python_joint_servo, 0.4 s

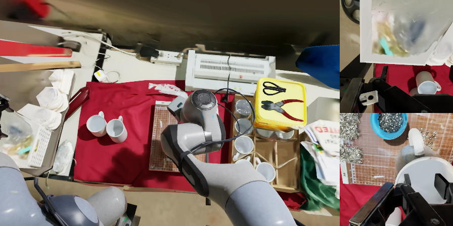R joints 26 -10 8 -141 11 133 -80, 379 34 211, -2 12 -99, -96 -29 -2, 43. L joints 48 -23 10 -130 4 107 132, 219 622 350, 0 0 -100, 97 25 0, 88. Camera 70 6 1212, 35 9 -93, 25 -97 0
right.servo_j([0.452, -0.183, 0.144, -2.454, 0.200, 2.325, -1.399])
right.gripper.move(0.043)
left.servo_j([0.830, -0.402, 0.178, -2.270, 0.062, 1.861, 2.301])
left.gripper.move(0.088)

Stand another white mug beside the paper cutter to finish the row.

right.servo_j([0.513, 0.011, 0.193, -2.257, 0.174, 2.263, -1.640])
right.gripper.move(0.064)
